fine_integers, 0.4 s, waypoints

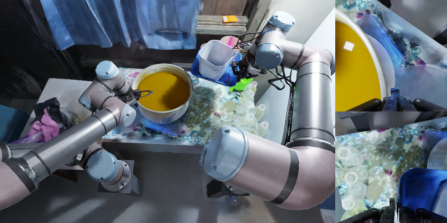R 402 -286 298, 5 15 -99, 30 94 16, 5. L 335 219 168, 12 -17 -98, -58 79 -21, 0. Camera -163 18 969, 50 3 -87, 2 -100 -2
40163,-28649,29807,4720,30708,2423,479,33500,21878,16753,-9555,29134,-3041,0

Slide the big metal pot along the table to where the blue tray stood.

40168,-28654,29814,4722,30706,2421,0,35708,18827,17701,-9439,29029,-3321,48
